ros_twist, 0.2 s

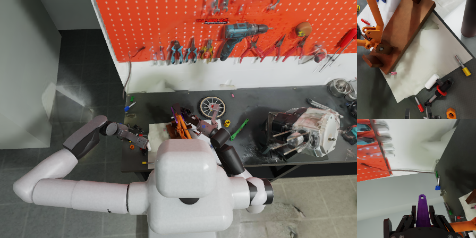R 439 5 197, 69 69 -23, -23 -9 -97, 25. L 360 216 98, 23 -40 -89, -78 47 -41, 33. Camera -117 42 1152, 47 -3 -88, -5 -100 1

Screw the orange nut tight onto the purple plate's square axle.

right_twist: {linear: {x: 0.000, y: 0.000, z: 0.000}, angular: {x: 0.00, y: 0.00, z: 0.00}}
right_gripper: {position: 0.000}
left_twist: {linear: {x: -0.043, y: 0.081, z: -0.054}, angular: {x: 0.57, y: 0.35, z: 0.18}}
left_gripper: {position: 0.035}
